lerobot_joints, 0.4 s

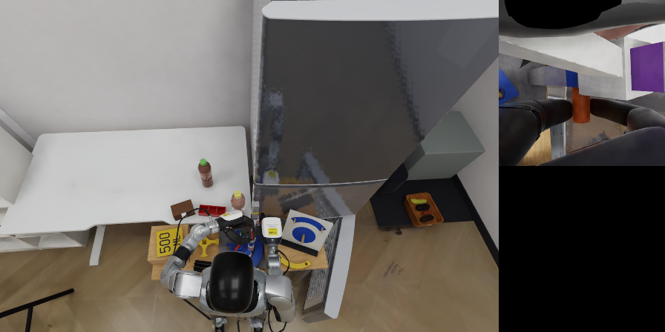R joints 18 -13 19 2 -76 9 -26, 340 -102 36, 59 33 -74, 77 3 63, 15, tips -19 105 185, -18 134 192, -18 100 111, -38 101 107, -57 105 101. L joints -11 31 -27 6 4 -19 -34, 242 -54 118, -47 -81 -34, 86 -52 4, 27, tips 10 98 191, 12 142 194, 12 102 112, 31 108 109, 50 113 101. Camera -126 -32 1278, 53 0 -85, 4 -100 2
{"right_j1.pos": 17.8, "right_j2.pos": -13.2, "right_j3.pos": 19.1, "right_j4.pos": 1.6, "right_j5.pos": -76.0, "right_j6.pos": 8.7, "right_j7.pos": -25.9, "right_grip.pos": 15, "right_thumb_x.pos": -18.9, "right_thumb_y.pos": 105.1, "right_thumb_z.pos": 185.3, "right_index_x.pos": -17.9, "right_index_y.pos": 134.0, "right_index_z.pos": 192.0, "right_middle_x.pos": -18.3, "right_middle_y.pos": 100.5, "right_middle_z.pos": 111.0, "right_ring_x.pos": -37.6, "right_ring_y.pos": 101.5, "right_ring_z.pos": 107.5, "right_little_x.pos": -56.8, "right_little_y.pos": 105.4, "right_little_z.pos": 101.3, "left_j1.pos": -10.9, "left_j2.pos": 31.0, "left_j3.pos": -26.8, "left_j4.pos": 5.8, "left_j5.pos": 4.2, "left_j6.pos": -18.7, "left_j7.pos": -33.8, "left_grip.pos": 26, "left_thumb_x.pos": 9.9, "left_thumb_y.pos": 98.3, "left_thumb_z.pos": 190.7, "left_index_x.pos": 11.7, "left_index_y.pos": 141.9, "left_index_z.pos": 194.5, "left_middle_x.pos": 12.3, "left_middle_y.pos": 102.1, "left_middle_z.pos": 112.1, "left_ring_x.pos": 31.4, "left_ring_y.pos": 108.0, "left_ring_z.pos": 109.2, "left_little_x.pos": 49.6, "left_little_y.pos": 113.3, "left_little_z.pos": 101.2}

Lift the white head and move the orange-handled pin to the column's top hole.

{"right_j1.pos": 17.3, "right_j2.pos": -16.4, "right_j3.pos": 16.3, "right_j4.pos": 2.4, "right_j5.pos": -73.0, "right_j6.pos": 5.5, "right_j7.pos": -26.5, "right_grip.pos": 0, "right_thumb_x.pos": -18.8, "right_thumb_y.pos": 105.0, "right_thumb_z.pos": 185.3, "right_index_x.pos": -17.8, "right_index_y.pos": 133.8, "right_index_z.pos": 191.9, "right_middle_x.pos": -18.3, "right_middle_y.pos": 100.5, "right_middle_z.pos": 111.0, "right_ring_x.pos": -37.6, "right_ring_y.pos": 101.5, "right_ring_z.pos": 107.5, "right_little_x.pos": -56.8, "right_little_y.pos": 105.4, "right_little_z.pos": 101.3, "left_j1.pos": -11.1, "left_j2.pos": 31.5, "left_j3.pos": -26.3, "left_j4.pos": 4.2, "left_j5.pos": 3.0, "left_j6.pos": -17.5, "left_j7.pos": -34.6, "left_grip.pos": 0, "left_thumb_x.pos": 9.9, "left_thumb_y.pos": 98.2, "left_thumb_z.pos": 190.8, "left_index_x.pos": 11.7, "left_index_y.pos": 141.9, "left_index_z.pos": 194.5, "left_middle_x.pos": 12.3, "left_middle_y.pos": 102.1, "left_middle_z.pos": 112.1, "left_ring_x.pos": 31.4, "left_ring_y.pos": 108.0, "left_ring_z.pos": 109.2, "left_little_x.pos": 49.6, "left_little_y.pos": 113.3, "left_little_z.pos": 101.2}
